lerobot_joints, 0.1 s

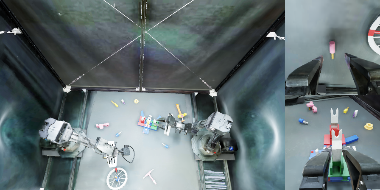R joints -30 9 67 -15 -61 4, 143 -111 96, 26 93 -27, 96 -27 0, 16. L joints -14 5 31 -3 60 -25, -85 190 60, -2 14 -99, -98 -19 0, 40. Camera -202 5 1269, 43 -2 -90, 2 -100 3
{"right_j1.pos": -30.3, "right_j2.pos": 9.1, "right_j3.pos": 66.6, "right_j4.pos": -15.3, "right_j5.pos": -61.3, "right_j6.pos": 3.9, "right_grip.pos": 27, "left_j1.pos": -14.4, "left_j2.pos": 4.7, "left_j3.pos": 31.0, "left_j4.pos": -3.3, "left_j5.pos": 59.9, "left_j6.pos": -24.7, "left_grip.pos": 67}

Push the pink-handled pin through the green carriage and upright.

{"right_j1.pos": -30.3, "right_j2.pos": 9.1, "right_j3.pos": 66.6, "right_j4.pos": -15.3, "right_j5.pos": -61.3, "right_j6.pos": 3.9, "right_grip.pos": 0, "left_j1.pos": -14.4, "left_j2.pos": 6.7, "left_j3.pos": 32.2, "left_j4.pos": -3.5, "left_j5.pos": 57.2, "left_j6.pos": -24.4, "left_grip.pos": 68}
